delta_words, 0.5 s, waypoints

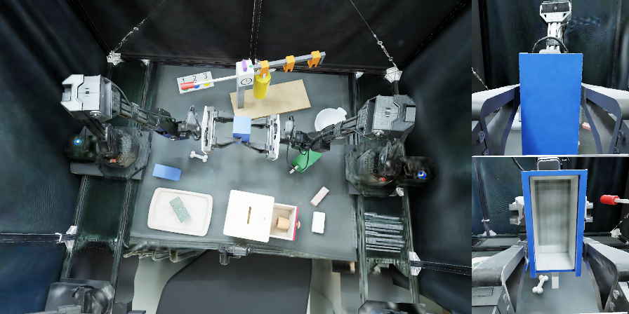R 32 854 320, -96 -26 6, 6 -1 100, 54. L 9 818 321, 96 -26 -6, -6 0 -100, 54. Camera 1054, 0 96 27, 100 0 0

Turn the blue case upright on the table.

R left 2 up 1 tipaway 0 close 41 L left 2 down 2 tipleft 1 open 11
